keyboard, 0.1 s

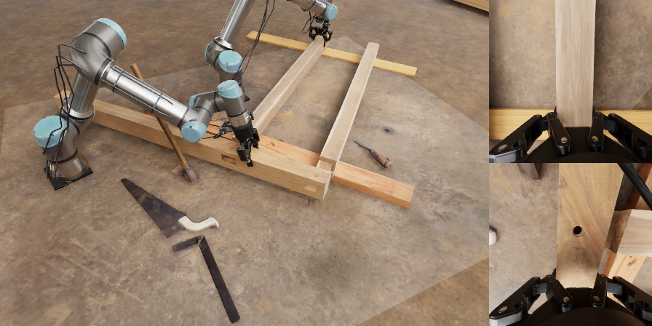R 39 915 939, 31 94 -15, 37 3 93, 73. L 457 937 1967, 2 100 2, -90 0 45, 64. Camera 1023, 0 71 71, 100 0 0

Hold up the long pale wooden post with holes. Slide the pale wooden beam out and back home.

R> x41 L> a1 f1 s1 x41
